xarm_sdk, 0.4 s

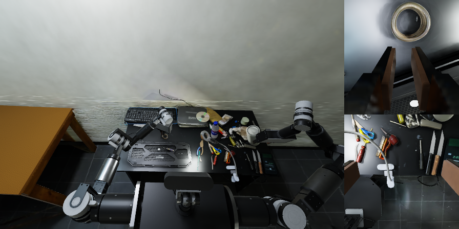R 338 -458 365, 30 0 -96, 1 -100 0, 74. L 560 129 77, 0 0 -100, -41 -91 0, 13. Camera -112 61 1129, 64 0 -77, 2 -100 2
right.set_servo_cartesian([338.0, -457.8, 365.0, -180.0, -17.2, 0.7])
right.set_gripper_position(850)
left.set_servo_cartesian([559.6, 129.5, 76.8, -180.0, 0.0, -24.3])
left.set_gripper_position(152)

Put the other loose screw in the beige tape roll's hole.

left.set_servo_cartesian([548.6, 216.3, 88.8, -180.0, 0.0, -24.8])
left.set_gripper_position(279)
